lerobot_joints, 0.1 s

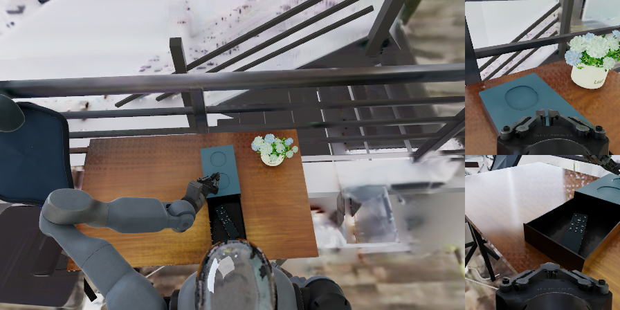R joints -117 69 19 134 -13 -14 -23, 206 -21 31, 56 61 -56, 74 -68 1, 0. L joints -35 -46 104 -119 -97 -14 -39, 508 42 105, 72 -43 -55, -50 -87 3, 7. Camera -5 2 1275, 45 -2 -89, -5 -100 -1
{"right_j1.pos": -116.8, "right_j2.pos": 69.4, "right_j3.pos": 18.8, "right_j4.pos": 134.0, "right_j5.pos": -12.7, "right_j6.pos": -13.7, "right_j7.pos": -23.4, "right_grip.pos": 0, "left_j1.pos": -35.2, "left_j2.pos": -45.6, "left_j3.pos": 104.0, "left_j4.pos": -119.3, "left_j5.pos": -96.9, "left_j6.pos": -14.1, "left_j7.pos": -38.5, "left_grip.pos": 7}

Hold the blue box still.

{"right_j1.pos": -116.8, "right_j2.pos": 69.4, "right_j3.pos": 18.8, "right_j4.pos": 134.0, "right_j5.pos": -12.7, "right_j6.pos": -13.8, "right_j7.pos": -23.4, "right_grip.pos": 0, "left_j1.pos": -30.7, "left_j2.pos": -44.4, "left_j3.pos": 103.4, "left_j4.pos": -112.9, "left_j5.pos": -89.2, "left_j6.pos": -16.5, "left_j7.pos": -32.2, "left_grip.pos": 0}
